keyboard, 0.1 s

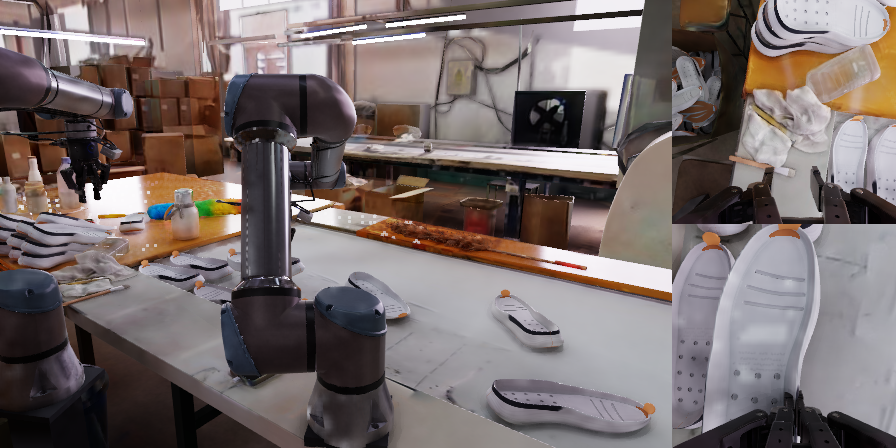R -165 488 1380, 1 100 0, 51 0 86, 4. L -705 300 1366, 0 100 1, 51 0 86, 39. Camera 572, 0 27 96, 100 0 0

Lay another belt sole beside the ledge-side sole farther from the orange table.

R> a1 f11 w1 x4
